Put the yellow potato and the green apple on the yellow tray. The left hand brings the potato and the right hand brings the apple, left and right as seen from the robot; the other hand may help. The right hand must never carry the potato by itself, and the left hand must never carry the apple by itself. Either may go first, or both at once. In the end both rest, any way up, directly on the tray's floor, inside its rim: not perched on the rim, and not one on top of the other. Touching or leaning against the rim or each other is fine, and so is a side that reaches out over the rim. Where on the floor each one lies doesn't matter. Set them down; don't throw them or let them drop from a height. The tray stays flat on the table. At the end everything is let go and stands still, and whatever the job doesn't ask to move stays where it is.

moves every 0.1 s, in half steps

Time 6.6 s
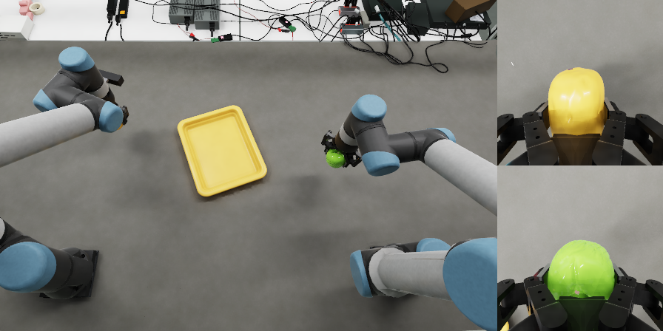C567 R576729357500600499576500434062 L389731393500600499596500471051

R366478559 L629472445
R364486561 L629478445
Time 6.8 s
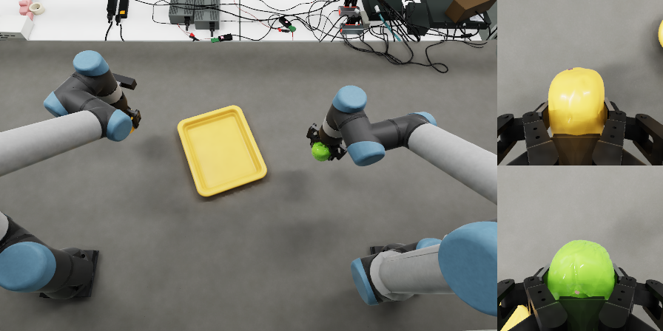C567 R564727362500600499576500435062 L401730388500600499596500471051

R364488561 L631482444
R363494562 L633488444
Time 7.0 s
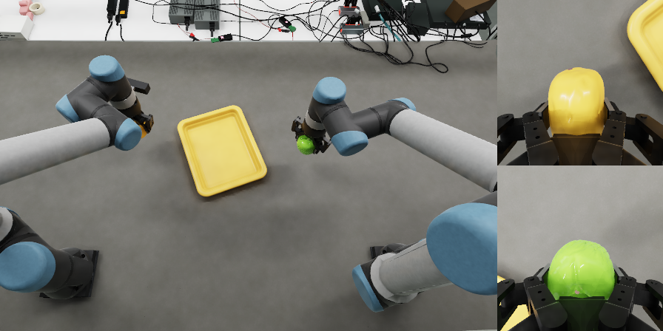C567 R551726367500600500576500435062 L413729383499600499596500471051

R362496560 L633490444
R362502560 L631494444
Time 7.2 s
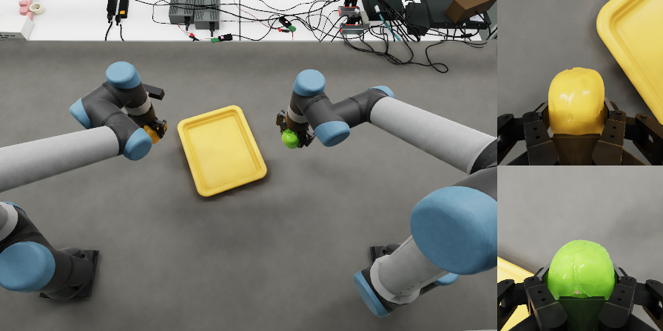C567 R542726372500600500576500435062 L422729379499600499596500471051

R364504559 L631498446
R364510561 L633504446
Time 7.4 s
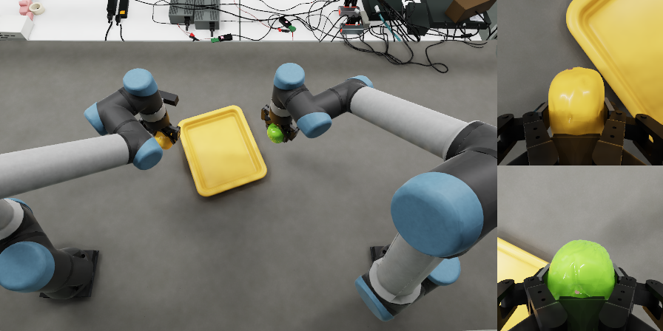C567 R527727378500600500576500434062 L436729372499600499596500471051

R364512561 L635506447
R364520561 L635512447
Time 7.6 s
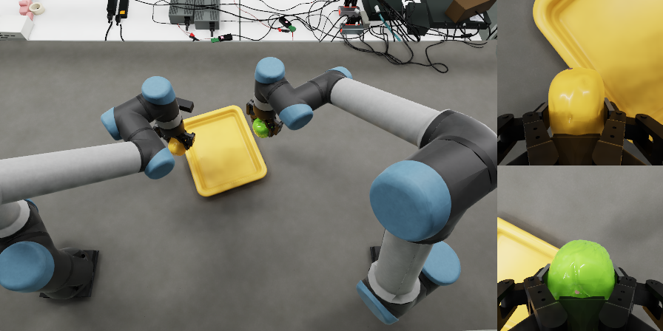C567 R514728384500600500576500434062 L448730367499600499596501471051

R364524559 L633516448
R377530552 L620522453
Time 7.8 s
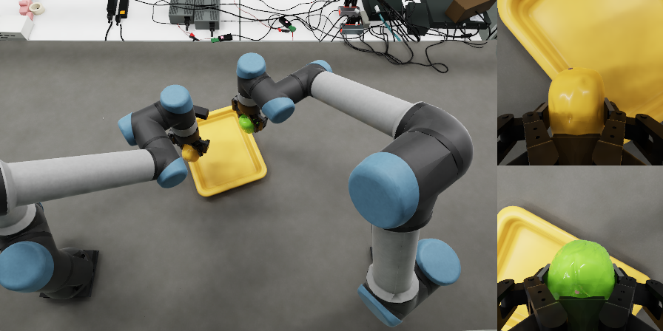C567 R502730389500600500576500434062 L459733362499600499596501471051

R390532547 L609526458
R418536536 L583528470
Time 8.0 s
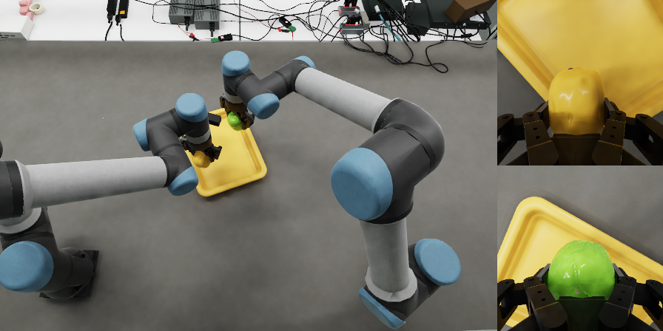C567 R493733393500600500576500434062 L468736358499600499596501471051

R433536528 L568528476
R459528516 L542520486
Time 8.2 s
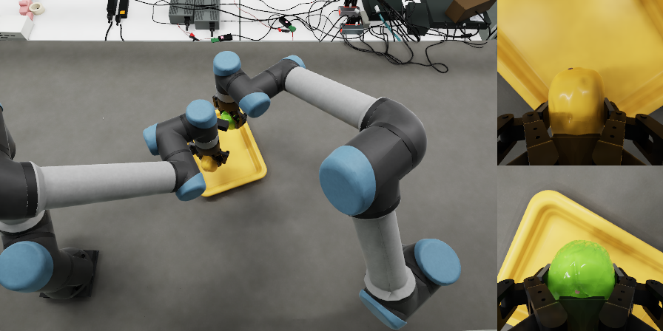C567 R488736396500600500576500434062 L473739356499600499596501471051

R472520511 L531514491
R489510505 L516504498
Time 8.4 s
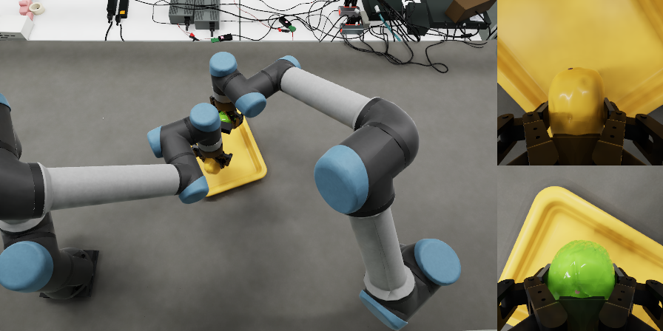C567 R486738396500600500576500434062 L475740355499600499596501471051

R494506501 L513498501
L509494502
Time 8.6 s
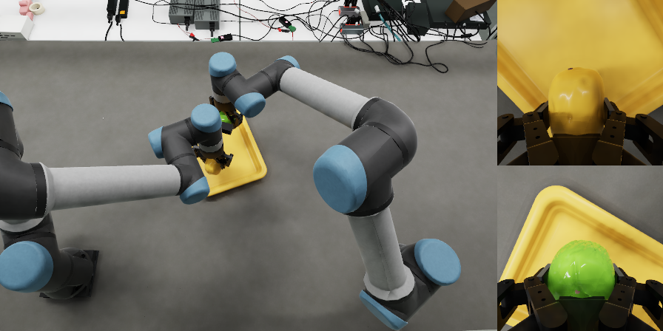C567 R485738397500600500576500434062 L475741355499600499596501471051

L507494503
L507494503
L507494503
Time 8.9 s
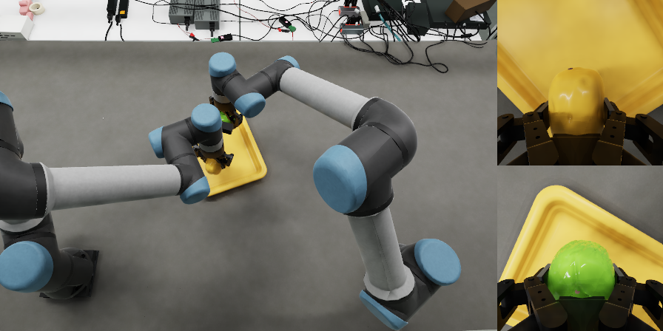C567 R485738396500600500576500435062 L476740355499600500596501471051

L504496501
hold
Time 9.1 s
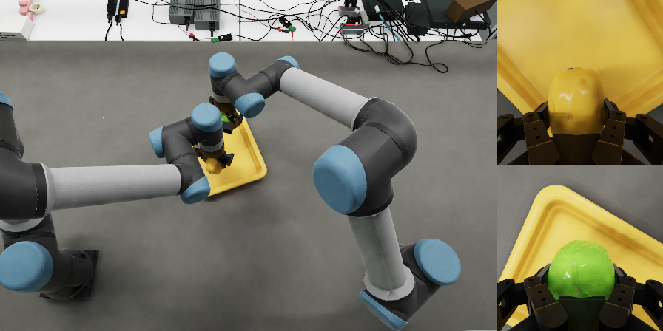C567 R485738396500600500576500435062 L476740355500600500596500471051

hold
R499516502 L502514500
R499530504 L502528500
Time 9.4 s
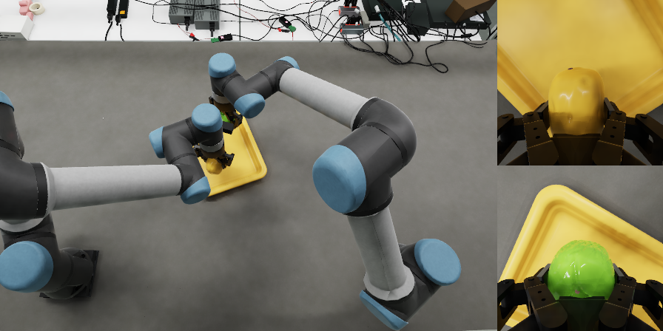C567 R485740397500600500576500435062 L476741355500600500596500470051

R499544502 L500544500
R500548500 L498548500500500498490
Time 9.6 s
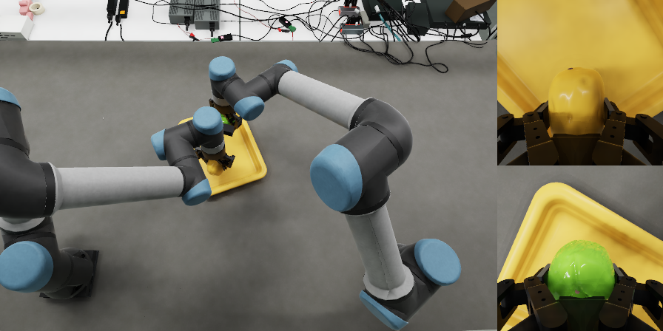C567 R485743397500600500576500435062 L477745356500600500596500470051

R502546500 L498546499
R502540500 L496540499
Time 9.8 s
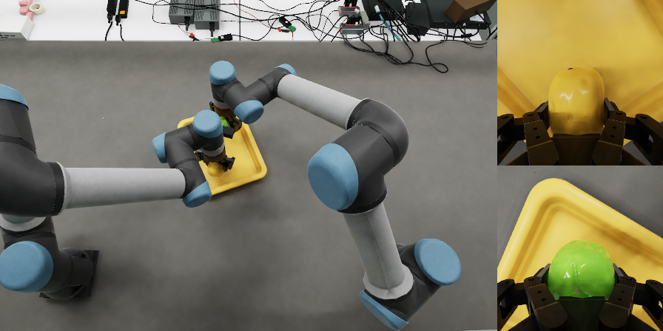C567 R485747397500600500576500435062 L477748356501600500596499470051

R502530500 L496530499
R502524500 L494526499
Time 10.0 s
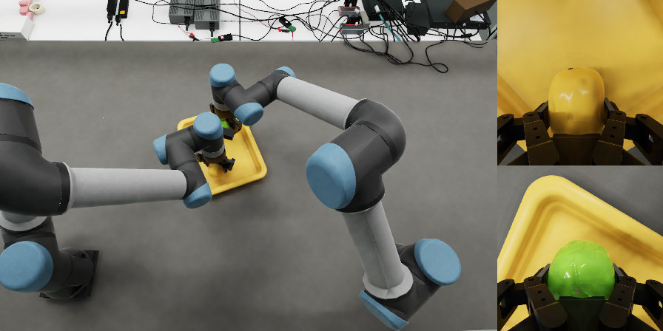C567 R485750397500600500576500435062 L477751356501600500596499470051

R504516499 L495518497
R504512499 L493514497
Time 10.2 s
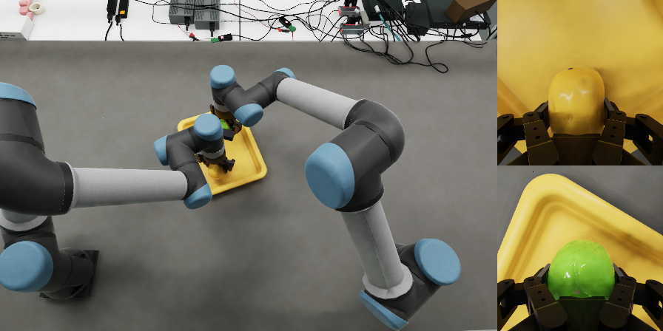C567 R485751397500600500576500435062 L477752356501600500596499470051

R504508499 L496508499
R502506500 L496508499
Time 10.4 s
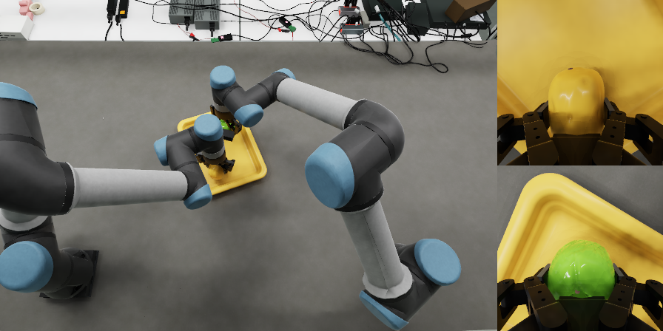C567 R485751397500600500576500435062 L477752356501600500596499470051

R502504500 L496506499
L496504499
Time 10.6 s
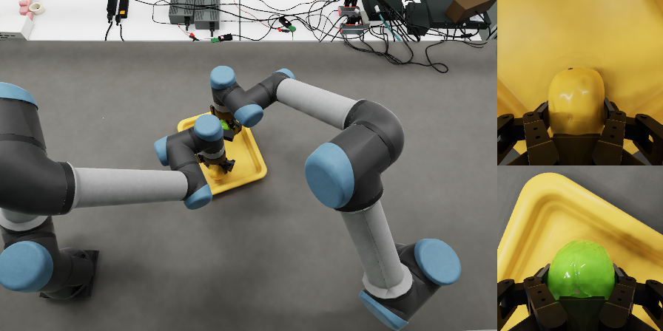C567 R485751397500600500576500435062 L477753356501600500596499470051

L496504499
L496504499
L496502499
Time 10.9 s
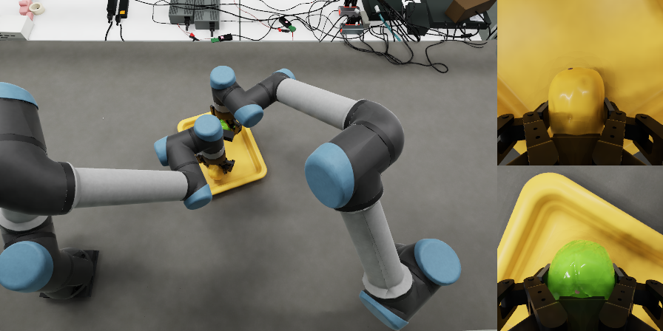C567 R485751397500600500576500435062 L476753355501600500596499470051

hold
hold
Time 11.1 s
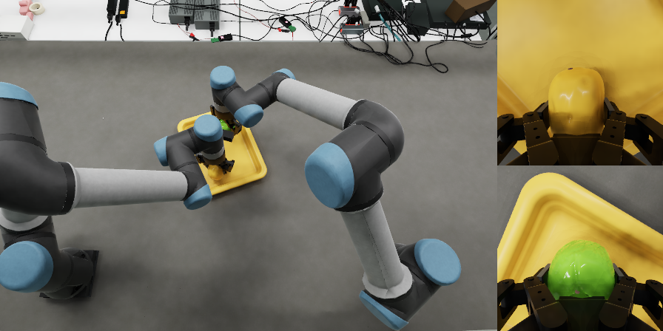C567 R485752397500600500576500435062 L476753355501600500596499470051

R502502500498500500523 L500500500498500500534
R502500500498500500523 L500500500498500500534
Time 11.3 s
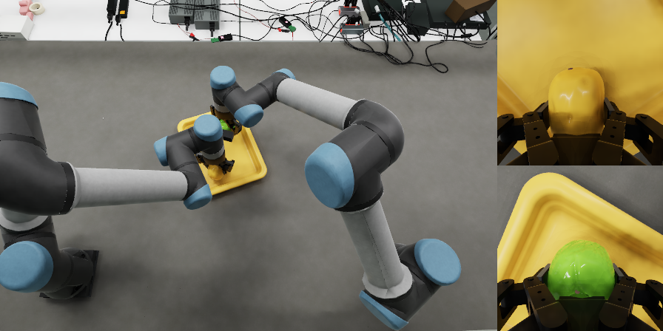C567 R485752397500600499576500435065 L476753355501600499596499470054

R502500500498500500523 L500498500500500500534
R500500500500500500517 L500498500500500500528
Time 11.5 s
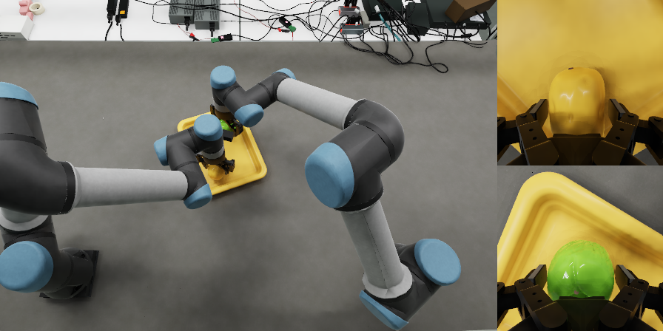C567 R485752397500600499576499435082 L476753355500600499596499470074

R500488502500500500505 L500488500500500500516
R500478502 L502478500500500500505
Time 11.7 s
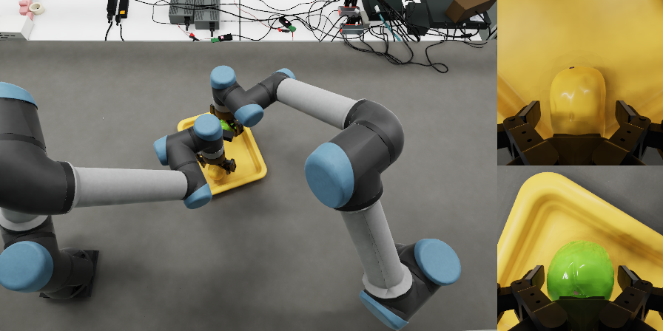C567 R485751397500600499576499435085 L476753355500600499596500471085

R500450500 L502450501
R499428502 L504430501
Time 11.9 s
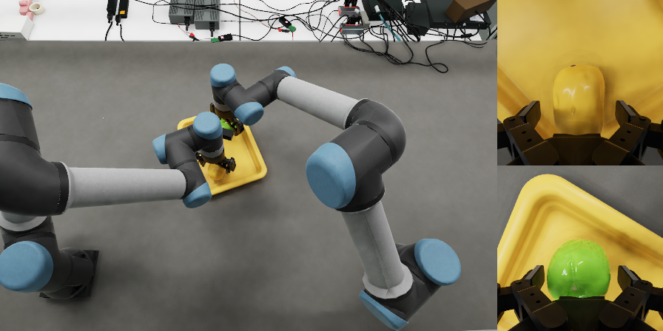C567 R485748396501600498576498435085 L476749355500600499596500470085

R502396501 L500400500
R504378501 L496386499
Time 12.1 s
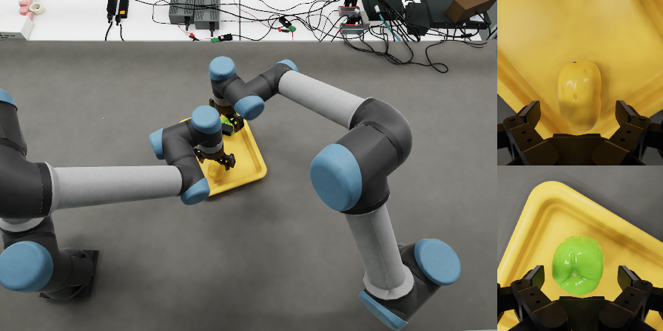C567 R486740396501600498576498435085 L475740355500600499596500470085

R528368489 L472378494
R549370480 L450380489
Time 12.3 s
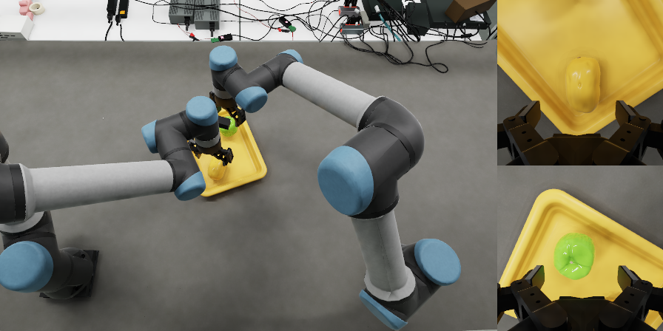C567 R488730395501600498576498435085 L472730354500600499596500470085

R567400472 L433408485
R567426472 L428434484
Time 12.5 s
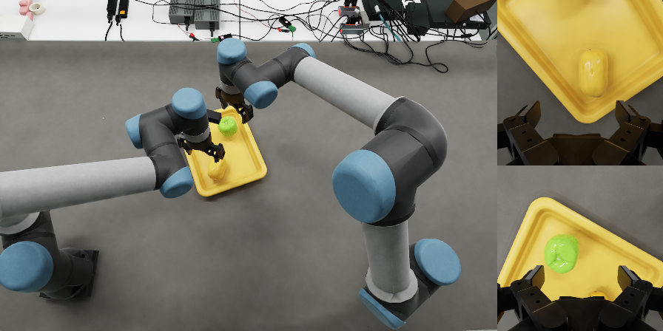C567 R494722392501600498576498435085 L466722353500600499596500470085

R554456477 L443466487
R539468484 L456478490
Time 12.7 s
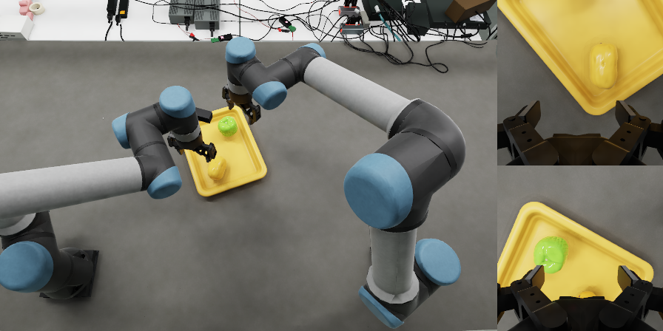C567 R499719390501600498576498435085 L461719352500600499596499470085

R517480494 L481490496
R508486498 L489494498
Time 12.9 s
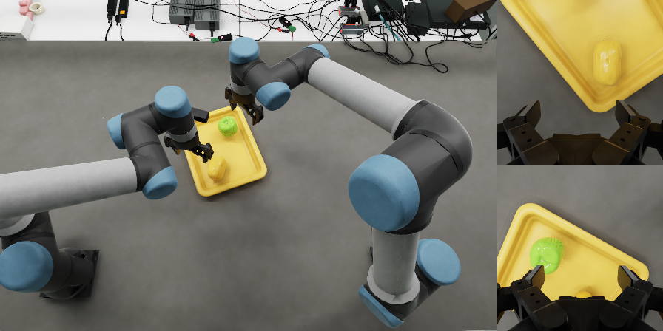C567 R501718389501600498576498435085 L459718351500600499596499470085

R500486502
R500488502
R500488502
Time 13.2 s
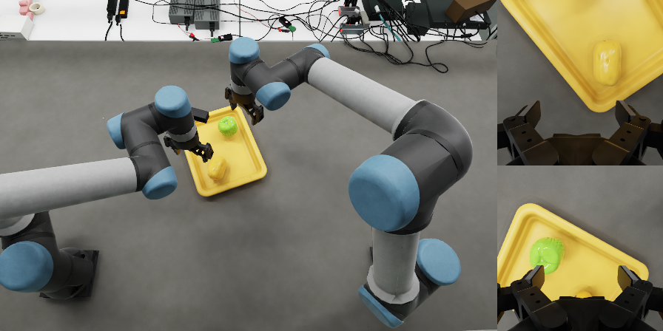C567 R501718389501600498576499435085 L459718351500600499596499470085

R500488502
R500490502
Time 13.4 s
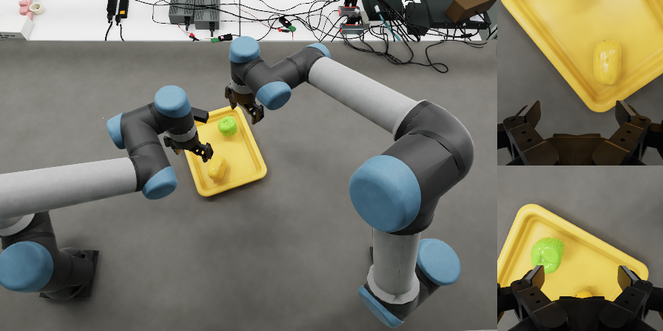C567 R501717389500600499576499435085 L459718351500600499596499470085

R500494500
hold
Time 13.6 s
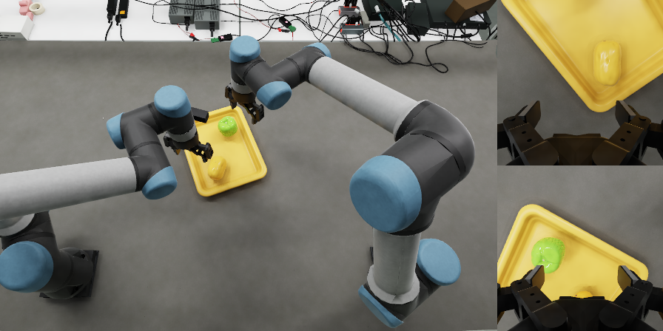C567 R501717389500600499576499435085 L459718351500600499596499470085

hold
hold
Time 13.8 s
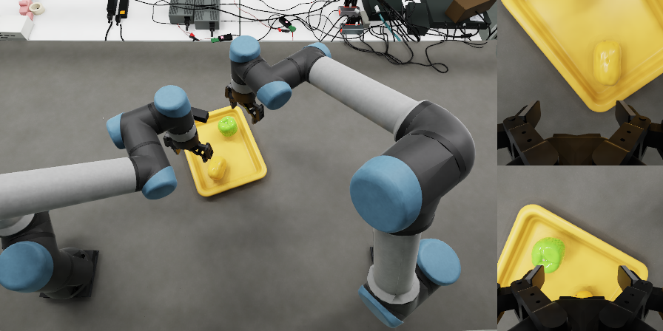C567 R501717389500600499576499435085 L459718351500600499596499470085

hold
hold
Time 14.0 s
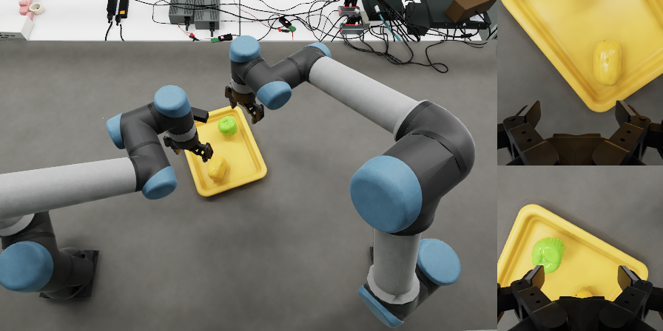C567 R501717389500600499576499435085 L459718351500600499596499470085

hold
hold
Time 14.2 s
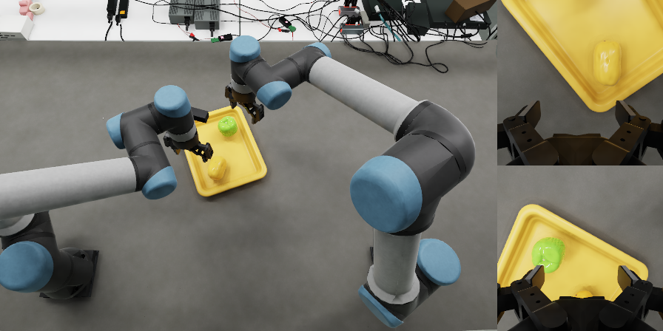C567 R501717389500600499576499435085 L459718351500600499596499470085

hold
hold
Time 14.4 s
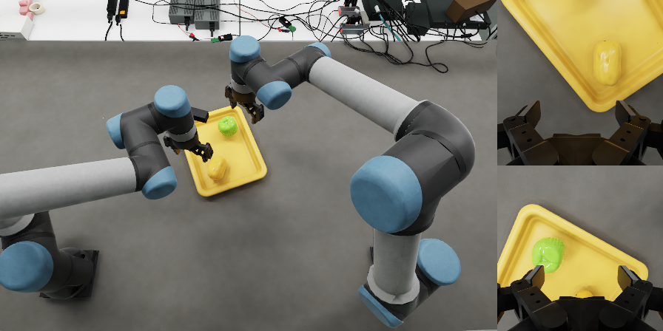C567 R501717389500600499576499435085 L459718351500600499596499470085

hold
hold
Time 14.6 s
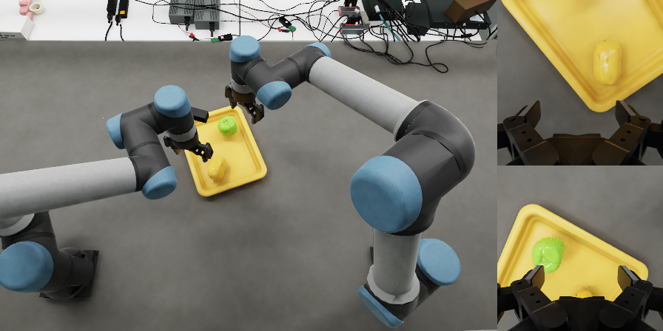C567 R501717389500600499576499435085 L459718351500600499596499470085

hold
hold
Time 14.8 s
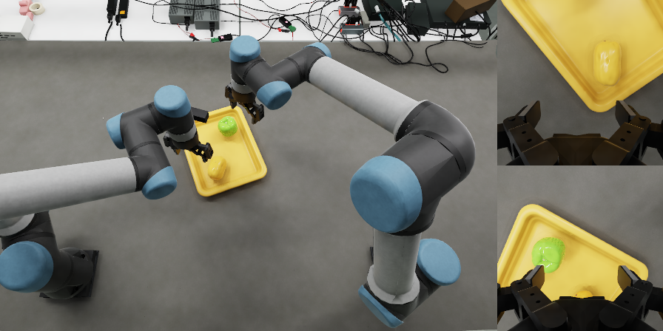C567 R501717389500600499576499435085 L459718351500600499596499470085

done
